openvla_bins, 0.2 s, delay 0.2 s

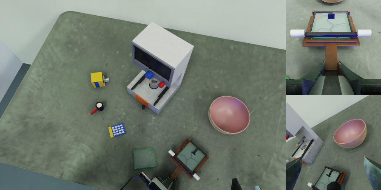R 271 239 535, 0 -74 67, 83 38 41, 88. L 98 283 697, 61 -36 71, 71 64 -29, 18. Camera 787, -1 -42 -91

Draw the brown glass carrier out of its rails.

128 128 128 128 128 128 255 128 133 139 128 129 129 0
